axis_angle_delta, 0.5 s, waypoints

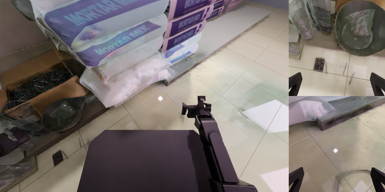R 454 -267 263, 85 -8 -52, -2 -99 13, 99. L 239 564 352, 37 41 -83, 74 -68 -1, 99. Base. Camera 220 23 770, 50 0 -87, 0 -100 0

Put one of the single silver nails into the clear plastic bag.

right position: 0.0 0.0 0.0; rotation: -0.29 -0.53 -0.79 0.1
left position: 0.0 0.0 0.0
base: 2.2 -0.7 -1.7
